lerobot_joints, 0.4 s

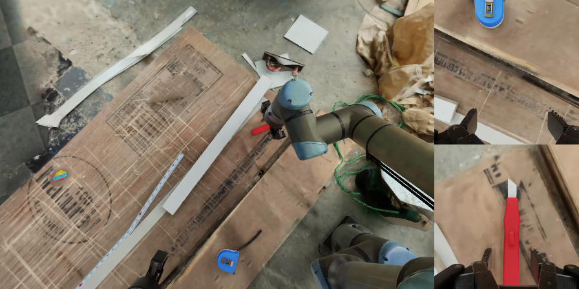R joints 64 -74 119 -136 -90 -93, 501 -308 18, 0 0 -100, -92 39 0, 52. L joints 79 -98 119 -112 -90 -39, 424 262 172, 0 0 -100, -47 88 0, 87. Camera 484 -23 842, 12 -12 -99, -70 -71 0
{"right_j1.pos": 63.8, "right_j2.pos": -73.6, "right_j3.pos": 119.2, "right_j4.pos": -136.3, "right_j5.pos": -90.2, "right_j6.pos": -92.9, "right_grip.pos": 60, "left_j1.pos": 78.7, "left_j2.pos": -97.7, "left_j3.pos": 119.4, "left_j4.pos": -112.3, "left_j5.pos": -90.4, "left_j6.pos": -38.5, "left_grip.pos": 99}

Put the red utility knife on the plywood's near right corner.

{"right_j1.pos": 63.5, "right_j2.pos": -78.9, "right_j3.pos": 116.7, "right_j4.pos": -128.7, "right_j5.pos": -89.8, "right_j6.pos": -93.2, "right_grip.pos": 59, "left_j1.pos": 78.7, "left_j2.pos": -97.7, "left_j3.pos": 119.4, "left_j4.pos": -112.3, "left_j5.pos": -90.4, "left_j6.pos": -38.5, "left_grip.pos": 100}
